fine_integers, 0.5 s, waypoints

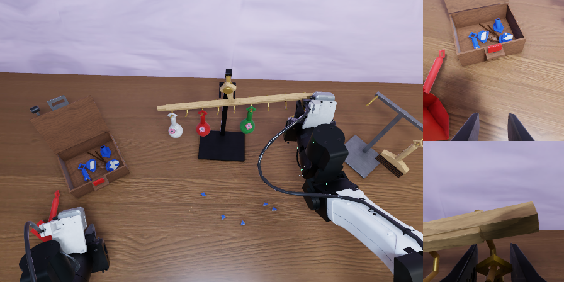R 496 -168 246, 99 -3 -13, -3 -100 0, 24. L 202 311 188, 76 19 -62, 23 -97 -1, 25. Camera 66 59 849, 47 -1 -88, 1 -100 2
49647,-16765,24628,23488,-385,20511,2426,20207,31075,18787,-27153,-3170,-13140,2482

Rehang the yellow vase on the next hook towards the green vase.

48469,-16503,25362,23496,-195,20700,1792,20218,31076,18799,-27151,-3163,-13146,2546
